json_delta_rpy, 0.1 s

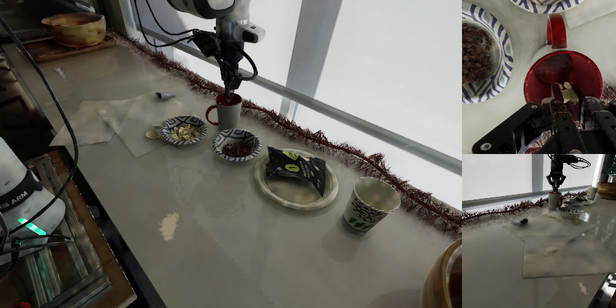R 600 -43 128, -2 0 -100, 36 93 -1, 15. Camera 140 -544 480, 51 54 -67, 74 -67 2

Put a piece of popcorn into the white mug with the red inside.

{"arm": {"position": {"x": -0.2, "y": -0.1, "z": -5.5}}}
